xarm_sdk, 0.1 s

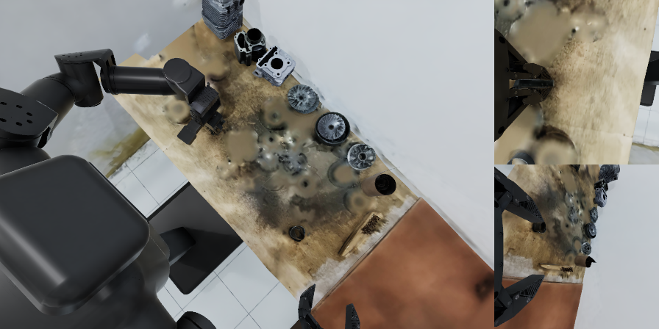R 271 -450 225, 76 29 -58, 36 -93 1, 103. L 356 191 19, 0 0 -100, -20 98 0, 14. Camera 242 -123 912, 13 13 -98, 74 -67 1
right.set_servo_cartesian([270.5, -450.3, 225.4, 179.0, -54.5, 21.9])
right.set_gripper_position(850)
left.set_servo_cartesian([355.8, 190.6, 18.6, 179.9, -0.2, -168.5])
left.set_gripper_position(113)

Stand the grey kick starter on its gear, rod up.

left.set_servo_cartesian([356.7, 174.7, 41.5, 181.1, -1.7, -165.7])
left.set_gripper_position(0)
